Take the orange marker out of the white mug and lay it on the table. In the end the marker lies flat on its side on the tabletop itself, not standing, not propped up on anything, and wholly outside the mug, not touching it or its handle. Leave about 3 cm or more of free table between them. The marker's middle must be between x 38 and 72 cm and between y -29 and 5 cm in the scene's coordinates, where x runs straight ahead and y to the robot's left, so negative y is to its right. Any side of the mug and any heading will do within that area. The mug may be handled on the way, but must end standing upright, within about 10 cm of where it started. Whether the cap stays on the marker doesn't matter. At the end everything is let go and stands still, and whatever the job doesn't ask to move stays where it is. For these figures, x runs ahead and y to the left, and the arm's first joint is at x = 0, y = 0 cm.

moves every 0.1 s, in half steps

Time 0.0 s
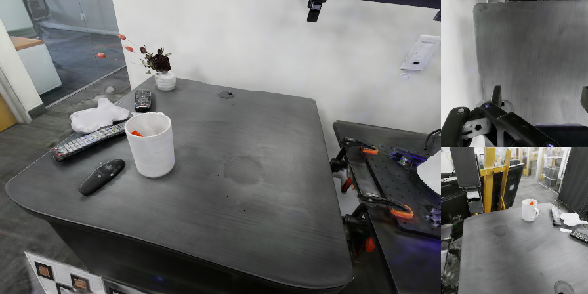C539 R559521402508598519475520405088e657426337

R482504488498496501460
R465508475498494504460
R428516452496486508460
R400524432492482510460
R379530419491478511464
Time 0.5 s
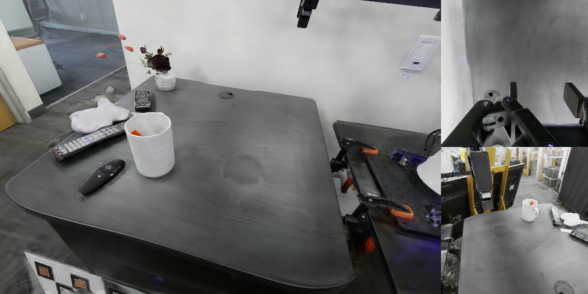C539 R550523395503598518480518404051e654426338

R371532417491476511474
R368534420489476509484
R369536421488476510494
R368536424488474510500
R368538424489474512500
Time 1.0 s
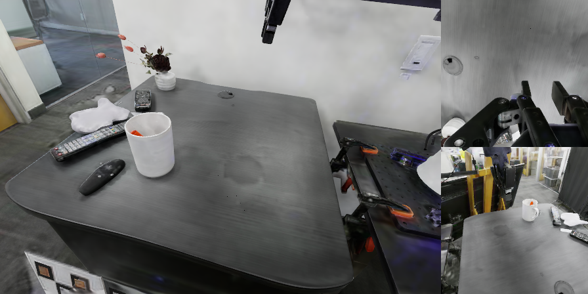C539 R528530379494599512494512401031e641425341

R368538424491474511500
R367540422491474511500
R368542420489474512500
R366546421488474510500
R367548422488474510500
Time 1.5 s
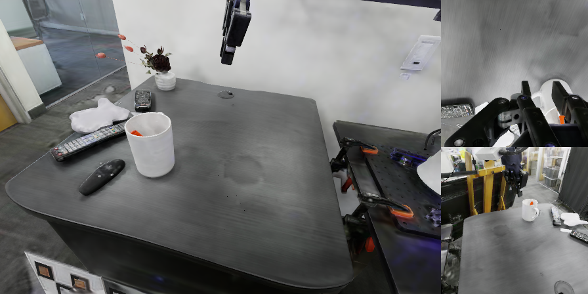C539 R506537364485599505509506401031e624428343

R367550425491474511500
R366554423491474511500
R367556422491476511500
R369558421489476512500
R368560424489476512500
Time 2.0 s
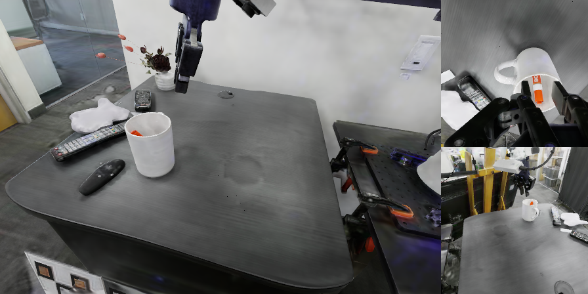C539 R485547350478598497523502403031e606435343

R387554438491478511500
R405546450492482510500
R435528471494488506500
R458512484496492505500
R477498494498496504500
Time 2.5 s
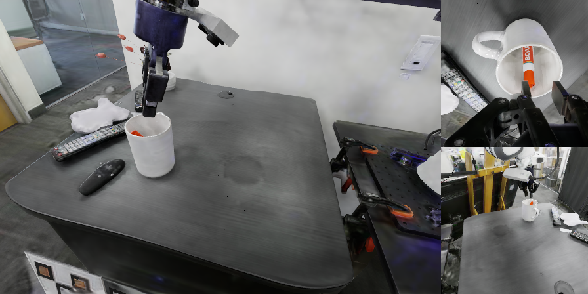C539 R472555343476597492531500405031e595442344

R485494496
R489492495
R492496496
R494496494
R495498496
R495498496
R495498496
R495498496
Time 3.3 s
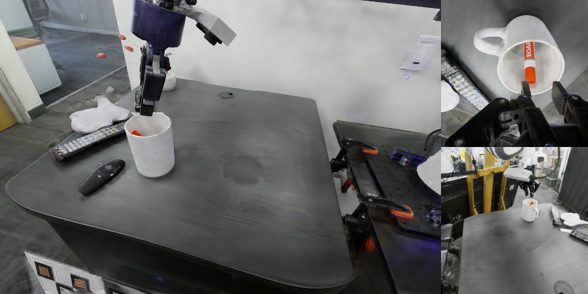C539 R471555343475596492531500405031e594442344

R495498496
R495498496
R495498496
R496498498
hold
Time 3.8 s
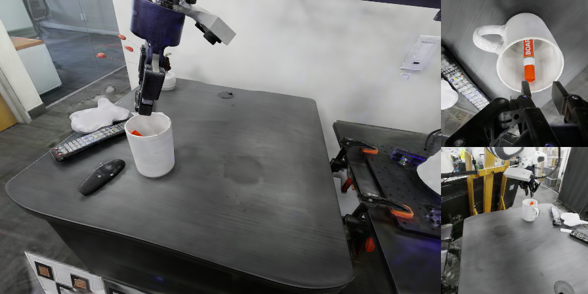C539 R471554342474596491532500405031e594443344

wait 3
R498514501
R496526505
R490548507500498500500
R487560506
R487554506
R484548505
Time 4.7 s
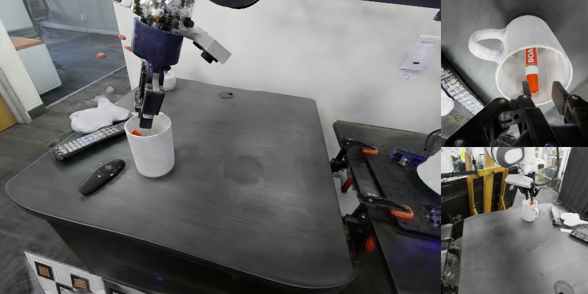C539 R470562342475596491533499406031e590446344

R485540503
R485532503
R489524502
R491520501
R491516501
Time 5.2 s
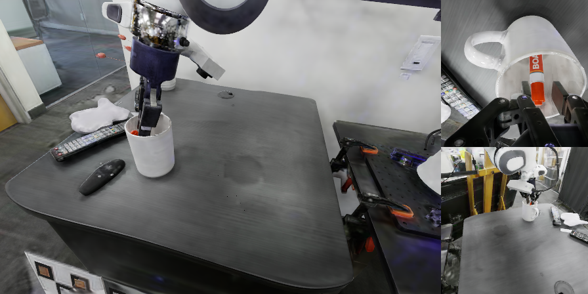C539 R468568342475596490533499406031e587449345

R493516500
R493516500
R493516500
R493516500
R494512499
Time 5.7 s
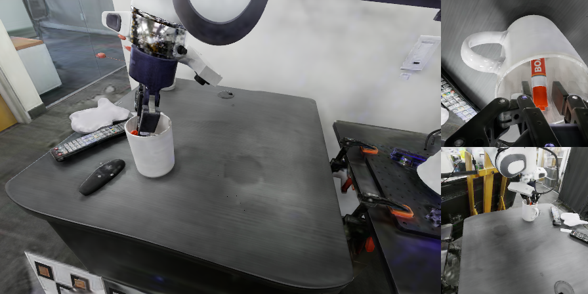C539 R467571342474596490533499405031e585451345

R496506501
R497502499
hold
hold
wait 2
R501500502500498500470
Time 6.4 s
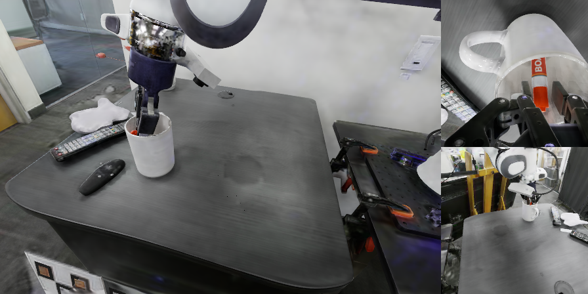C539 R466572342474596490533499405031e585452345

R501500502500498500470
R501500502500500500472
R501500502500500500482
R501500502500500500483
R501500502500500500483
R501500502500500500483
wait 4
R508492502
R516484502
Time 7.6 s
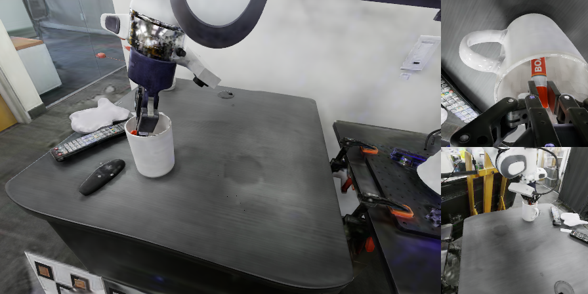C539 R466572342474596490533499406017e585452345

R516456502
R516430502
R505396497504500492490
R499372491506500484490
R483362485510500472490
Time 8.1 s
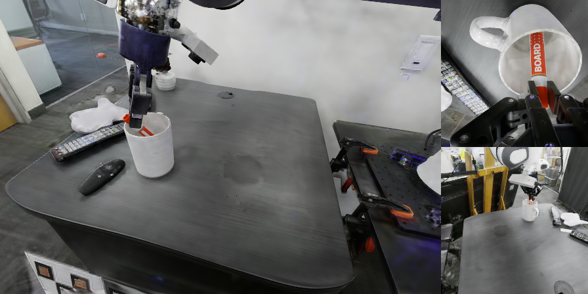C539 R465559341477597490534499406017e587449345

R467364483515502464490
R465392490515504464490
R463422495516506466490
R469466504513506477490
R475498509510506486490
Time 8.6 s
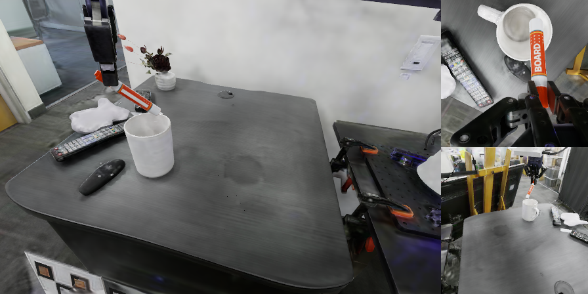C539 R461540338494600495535497406017e584452342

R485512510509506492490
R495510511507504493490
R501500509506504494490
R503494508507504496490
R504492507507504496490
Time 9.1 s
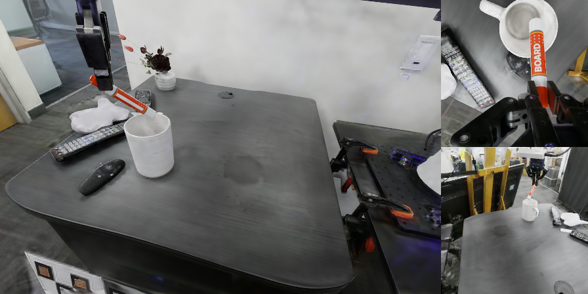C539 R459542338495600495535497406017e580456341

R507494507507504496490
R509496506506504494490
R509496506506504494490
R509496506506504494490
R506496506507504496490
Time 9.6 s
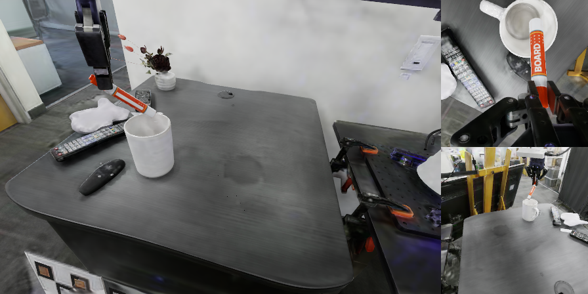C539 R459541339495600496535497406017e580456341

R506496506507504496490
R505498504505504497490
R505498504505504497490
R504498507505504497490
R504498507505504497490
R503498505505504497490
R505498504505502497490
R505498504505502497490
R505498504505502497490
R505498504505502497490
R503498505505502497490
R503498505
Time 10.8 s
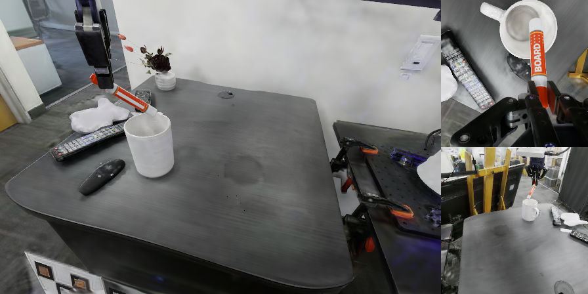C539 R459541339496600496534498406017e580456341

R503498505
R505500504
R505500504
R504498502
R502498503
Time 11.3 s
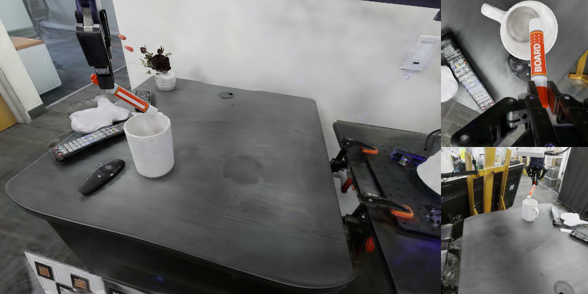C539 R459541339497600497534498406017e580457341

R502498503
R502498503
R502500503
R524500518504504492490
R543502532507502488490
R564504546508502483490
R580504555508502480490
R592504559509500477490
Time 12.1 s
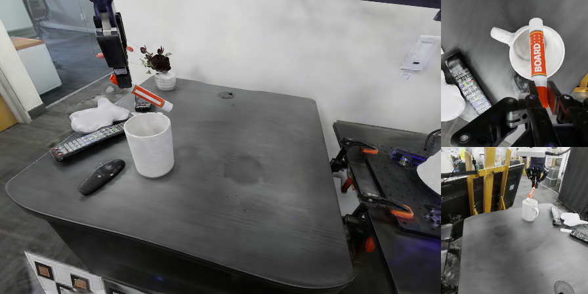C539 R466543345506600501533499405017e580456342

R581500547507500481490
R586502546507498481490
R591506548506498479490
R599512552506496477490
R586508544504496481490
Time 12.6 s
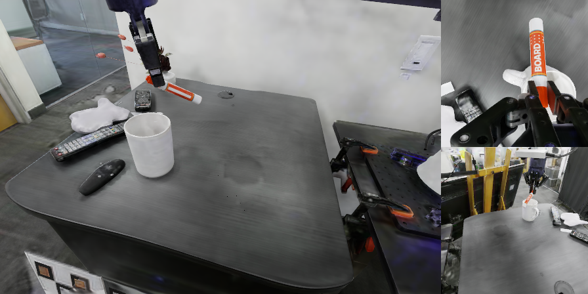C539 R478546355519598506531500405017e582454343

R586514544504496481490
R589518544504496481490
R594524548506496479490
R581520540505496482490
R581524540505496482490
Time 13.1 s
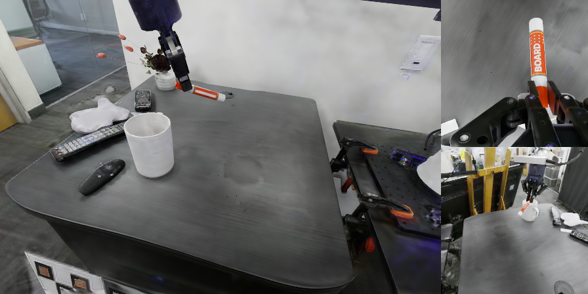C539 R490551364531595510531500405017e583453345

R583528539504496481490
R588536543505496478490
R575528534502496482490
R571536535502496482490
R568546534504496481490
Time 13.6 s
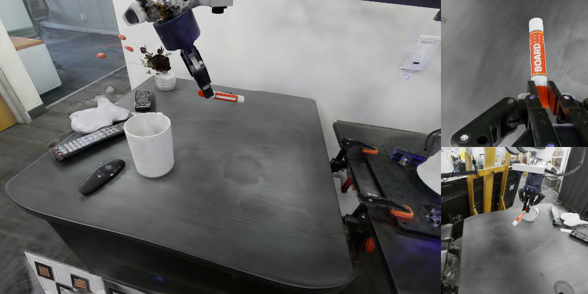C539 R501558371542590514531500405017e583453346

R570556537505496478490
R559552531504496481490
R554560527504496481490
R551566526504496481490
R552574528505498478490
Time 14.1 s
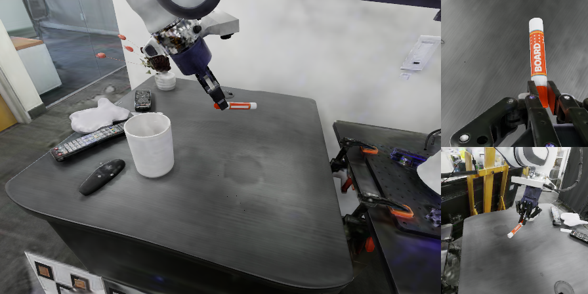C539 R510568377552583518532500405017e580457347

R544562523504498481490
R535564520503498483490
R524560515503498486490
R517554511502498489490
R513548508502500492490
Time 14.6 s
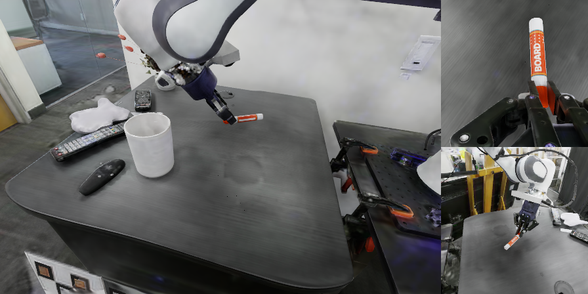C539 R516581380560577520533499405017e575464347

R510542508502500492490
R507528507
R503524505
R502518503
R501518502
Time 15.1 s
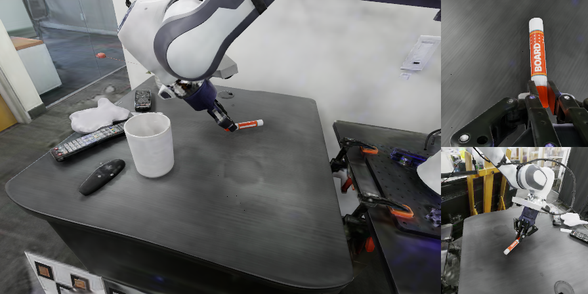C539 R517586381562575521533499406017e573469348

R501518502
R501520502
R501522502
R499518503
R498512501
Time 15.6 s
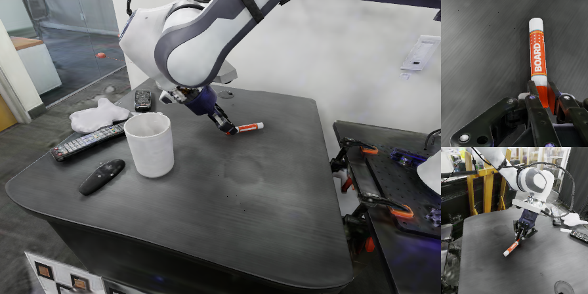C539 R518589381563575521533499406017e572470348

R497508502
R497506502
R497504502
R498506501
R498506501
R498506501
R498506501
R498506501
R498506501
R498506501
R500504500
hold
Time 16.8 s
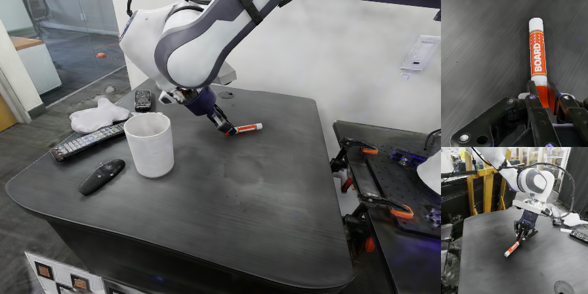C539 R517590382563575521533499405017e572471348

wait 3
R503500498
R503500498
R503500498
R503500498
R503500498
R503500498500500500532
R503500498500500500532
R503500498500500500531
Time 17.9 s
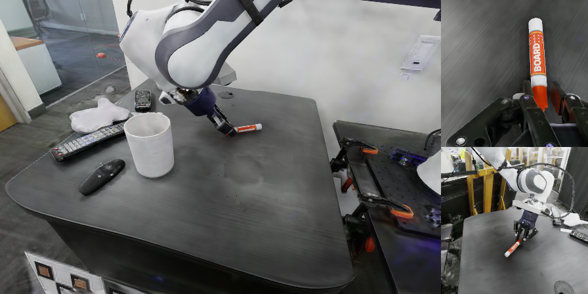C539 R517590381562575521533499405026e572471348

R503500498500500500522
R502498499500500500513
hold
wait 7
R497482499
R492468498
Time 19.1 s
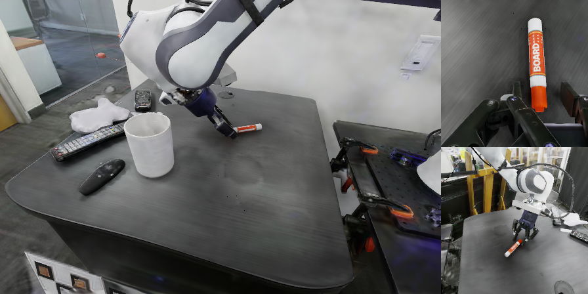C539 R517590381562575521533500405048e572470348

R488428496
R487392494
R491372494
R497366495
R502404496
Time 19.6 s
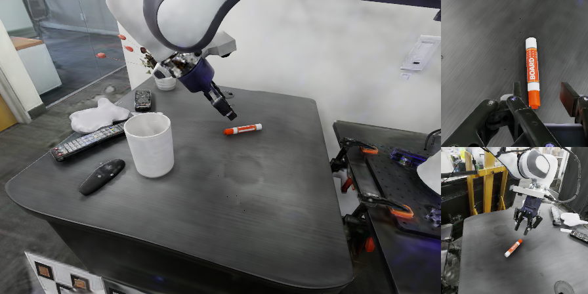C539 R515573381561576521531501405048e576464347

R505444497
R507478496497496495500
R509498496496496493500
R511502495497496492500
R509500496498498494500
